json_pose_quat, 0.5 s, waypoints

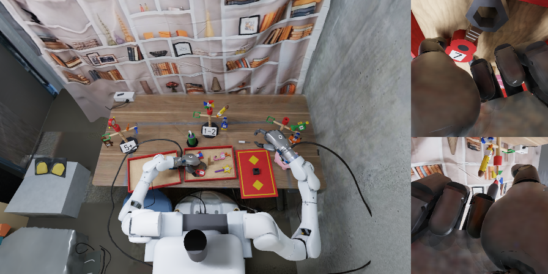R 462 -279 327, 39 65 -65, -86 1 -51, 31, tips -38 -144 234, -36 -183 233, -9 -140 134, 11 -142 126, 27 -153 114. L 385 28 16, -37 -34 -87, 77 -63 -8, 43, tips -43 144 229, -43 197 230, -13 148 138, 9 151 137, 24 157 120. Camera -110 -33 1416, 47 2 -88, 0 -100 -2
{"right": {"position": [0.462, -0.279, 0.327], "rotation": [0.415, -0.702, 0.575, 0.060], "gripper": 0.031, "thumb": [-0.038, -0.144, 0.234], "index": [-0.036, -0.183, 0.233], "middle": [-0.009, -0.140, 0.134], "ring": [0.011, -0.142, 0.126], "little": [0.027, -0.153, 0.114]}, "left": {"position": [0.385, 0.028, 0.016], "rotation": [0.074, 0.870, 0.421, -0.247], "gripper": 0.043, "thumb": [-0.043, 0.144, 0.229], "index": [-0.043, 0.197, 0.230], "middle": [-0.013, 0.148, 0.138], "ring": [0.009, 0.151, 0.137], "little": [0.024, 0.157, 0.120]}}

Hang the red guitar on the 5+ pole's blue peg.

{"right": {"gripper": 0.033, "index": [-0.036, -0.182, 0.233]}, "left": {"position": [0.384, 0.028, 0.078], "rotation": [0.072, 0.870, 0.420, -0.248], "gripper": 0.000}}
